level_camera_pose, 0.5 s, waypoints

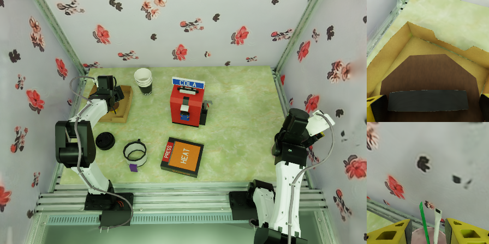R 465 683 362, 84 33 44, 44 7 -90, 30. L -376 851 631, -33 69 65, 90 2 44, 87. Camera 985, -1 87 49, 100 1 0
R616671340584533544544507410030 L406713408467569565590502544087

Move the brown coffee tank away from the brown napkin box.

R616671341584533544544507410030 L405712409469567567590498544086
